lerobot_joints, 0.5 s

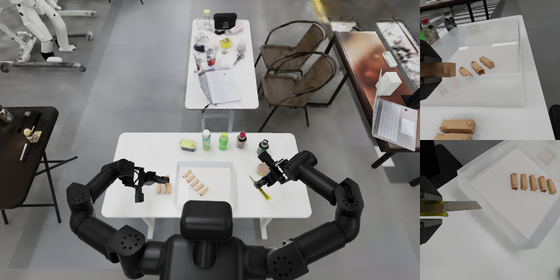R joints -104 -65 121 -103 -83 49 29, 404 -255 193, -2 48 -88, 71 -61 -35, 23. L joints -66 63 -92 -76 -61 -51 23, 425 242 139, 16 -80 -58, 3 60 -80, 17. Camera -91 -18 1378, 54 2 -84, 4 -100 0
{"right_j1.pos": -103.6, "right_j2.pos": -64.6, "right_j3.pos": 121.1, "right_j4.pos": -103.4, "right_j5.pos": -83.5, "right_j6.pos": 48.9, "right_j7.pos": 28.9, "right_grip.pos": 22, "left_j1.pos": -65.7, "left_j2.pos": 63.1, "left_j3.pos": -91.7, "left_j4.pos": -76.2, "left_j5.pos": -61.1, "left_j6.pos": -51.1, "left_j7.pos": 22.9, "left_grip.pos": 16}

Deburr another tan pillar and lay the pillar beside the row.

{"right_j1.pos": -98.2, "right_j2.pos": -57.6, "right_j3.pos": 121.8, "right_j4.pos": -90.2, "right_j5.pos": -89.7, "right_j6.pos": 51.0, "right_j7.pos": 20.1, "right_grip.pos": 0, "left_j1.pos": -68.9, "left_j2.pos": 60.2, "left_j3.pos": -94.8, "left_j4.pos": -69.0, "left_j5.pos": -65.2, "left_j6.pos": -54.7, "left_j7.pos": 17.1, "left_grip.pos": 0}
